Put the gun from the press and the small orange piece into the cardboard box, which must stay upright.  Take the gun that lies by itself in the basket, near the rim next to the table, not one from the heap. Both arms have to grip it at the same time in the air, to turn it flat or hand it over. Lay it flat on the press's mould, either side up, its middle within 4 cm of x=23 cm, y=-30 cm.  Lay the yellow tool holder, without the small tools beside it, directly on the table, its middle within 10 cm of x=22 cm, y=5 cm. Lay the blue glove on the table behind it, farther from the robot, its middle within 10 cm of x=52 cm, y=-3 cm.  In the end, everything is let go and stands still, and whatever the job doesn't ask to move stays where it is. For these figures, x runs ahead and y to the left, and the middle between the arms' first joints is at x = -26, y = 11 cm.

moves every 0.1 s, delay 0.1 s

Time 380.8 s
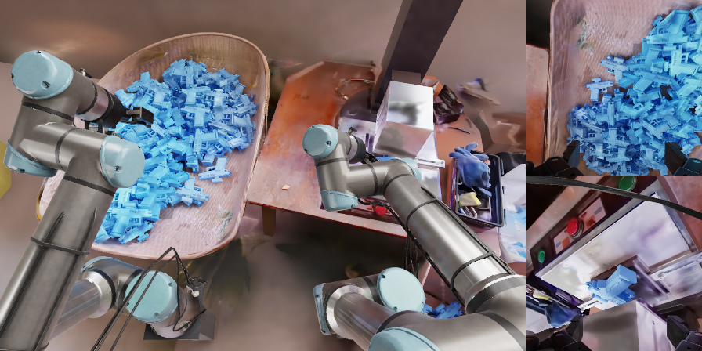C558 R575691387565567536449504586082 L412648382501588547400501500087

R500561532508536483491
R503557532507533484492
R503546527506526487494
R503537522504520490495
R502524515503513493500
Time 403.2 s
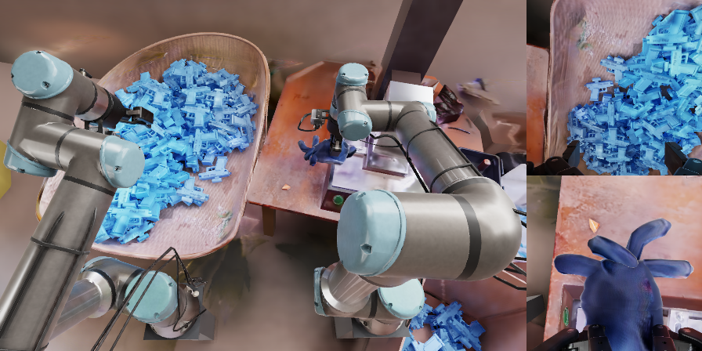C558 R551709410500600500512500599039 L412648382501588547400501500087

R474517610500489500490
R474517611500489500490
R475517610500489500490
R475517610500489500490
R477524608500489500490
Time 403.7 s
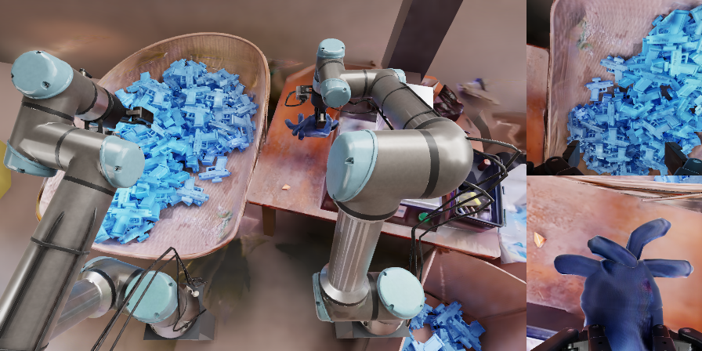C558 R544713440500600500502500600039 L412648382501588547400501500087

R480530606500489500490
R490550590500491500490
R500568575500493500490
R508576554499496500490
R512577539
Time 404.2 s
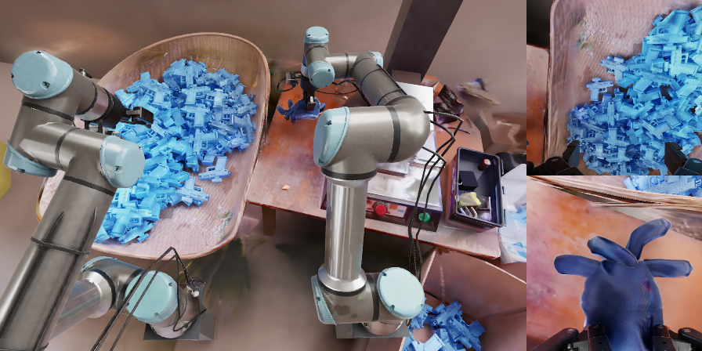C558 R538726471500600500491500600039 L412648382501588547400501500087

R512565525
R509553515
R506536508
R504523504
R502514501500500500540
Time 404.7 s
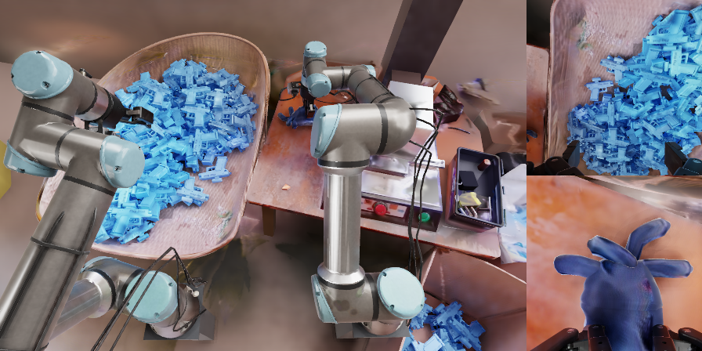C558 R541742477500600500490500600039 L412648382501588547400501500087

R502508500500500500540
R501505500500500500540
R501502500500500500540
R500500500500500500540
R500498500500500500527
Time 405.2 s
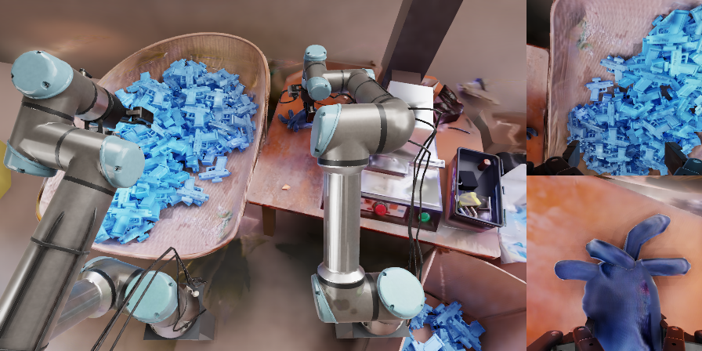C558 R541744477500600500490500600076 L412648382501588547400501500087

R500498500500500500511
R500498500500500500509
R500498500
R500498500
R500497500
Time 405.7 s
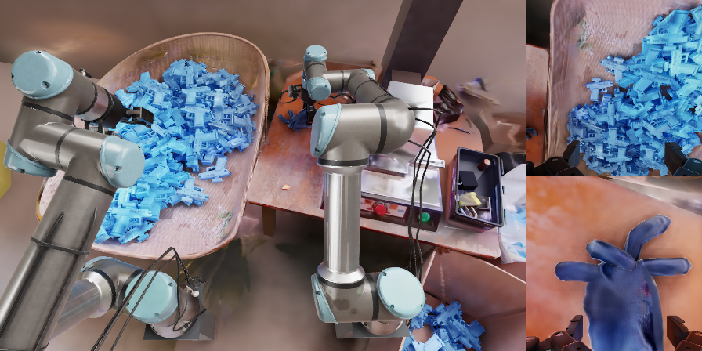C558 R541744477500600500490500600087 L412648382501588547400501500087

R500498500
R500498500
R500498501
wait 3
R500489500
R500479500
R499459497
R498443495
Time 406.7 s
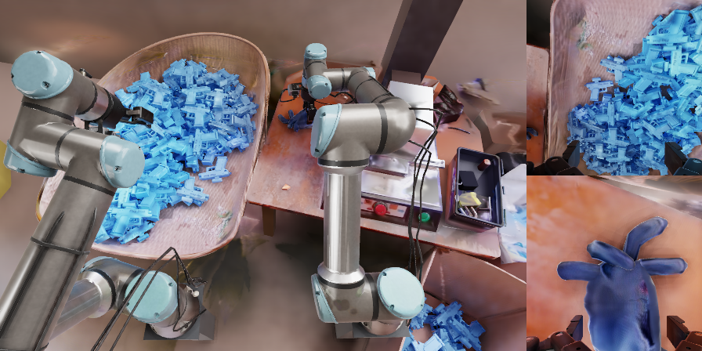C558 R541740477500600500490500600087 L412648382501588547400501500087

R491437477500501499495
R485436459500503498495
R477449437500504496489
R471463419500505495489
R467476408500506494486
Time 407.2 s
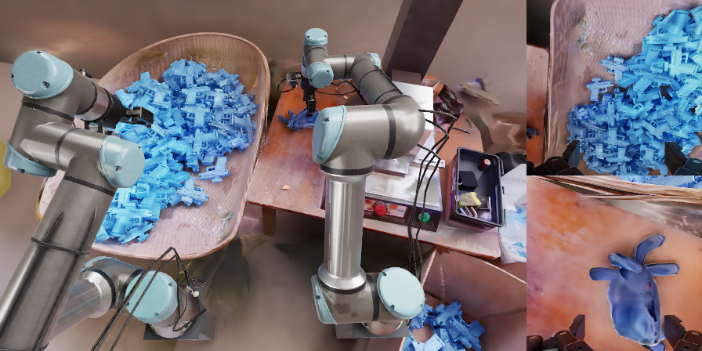C558 R538723467502600500493500600082 L412648382501588547400501500087

R465485401500506494487
R463494398500506494485
R462502397500507494486
R462512398499507495485
R461519399499507495486
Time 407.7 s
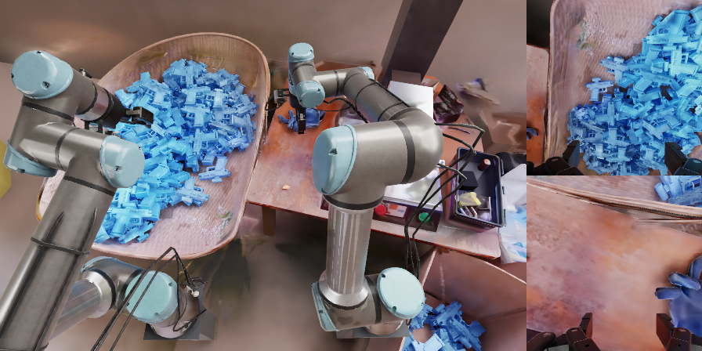C558 R527719437508600500499500600064 L412648382501588547400501500087

R462527401499507496485
R462533403500507496487
R465533413500506497487
R468532422500506497489
R475526439500505498493
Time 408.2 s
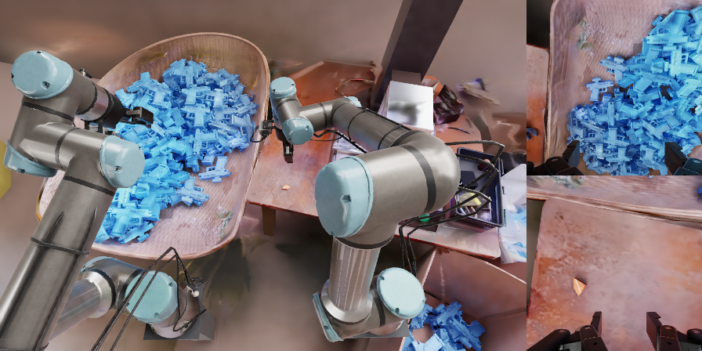C558 R517727408512599499506500600049 L412648382501588547400501500087

R481521453500504498494
R488514469
R493509481
R496505489
R498503494
